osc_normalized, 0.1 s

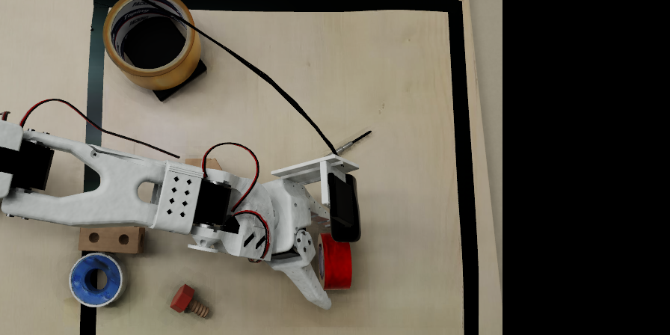R 357 -72 29, 69 -13 -71, -1 98 -19, 71. Camera 286 -73 549, -1 14 -99, 100 1 -1

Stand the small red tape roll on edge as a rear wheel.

[-0.002, -0.026, 0.003, -0.001, -0.006, 0.000, -0.10]
